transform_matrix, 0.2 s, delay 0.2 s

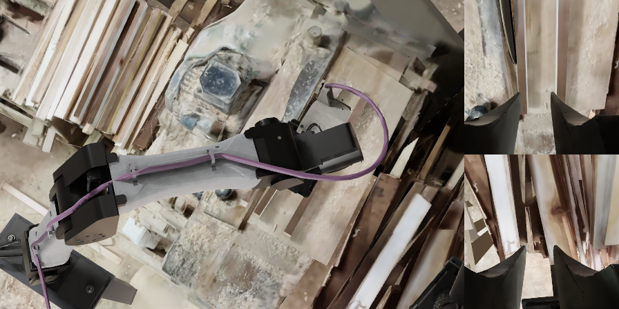R 265 -273 514, 51 -6 -86, -11 -99 0, 29. L 349 10 451, 44 -3 -90, -2 -100 2, 32. Camera 73 -29 1392, 25 15 -96, 52 -86 0
right matrix: 0.852 -0.114 0.511 0.265 -0.099 -0.994 -0.056 -0.273 0.514 -0.002 -0.858 0.514; gripper: 0.029
left matrix: 0.896 -0.018 0.444 0.349 -0.005 -1.000 -0.029 0.010 0.444 0.024 -0.896 0.451; gripper: 0.032

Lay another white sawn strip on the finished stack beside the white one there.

right matrix: 0.852 -0.114 0.511 0.265 -0.099 -0.994 -0.055 -0.273 0.514 -0.004 -0.858 0.514; gripper: 0.030
left matrix: 0.887 0.002 0.461 0.353 0.027 -0.999 -0.046 -0.035 0.461 0.053 -0.886 0.430
